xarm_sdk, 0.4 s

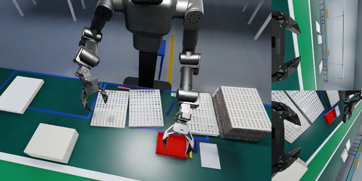R 404 -223 185, 49 42 -77, 76 -64 13, 95. L 597 236 192, 96 -13 -26, -14 -99 -2, 95. Camera 861 84 1051, -59 -11 -80, -18 98 0
right.set_servo_cartesian([404.2, -223.1, 184.9, 170.5, -39.1, 55.7])
right.set_gripper_position(850)
left.set_servo_cartesian([597.0, 235.7, 191.8, -174.8, -74.9, -13.2])
left.set_gripper_position(850)

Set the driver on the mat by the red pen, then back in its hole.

right.set_servo_cartesian([355.0, -198.0, 172.3, 170.7, -34.4, 63.8])
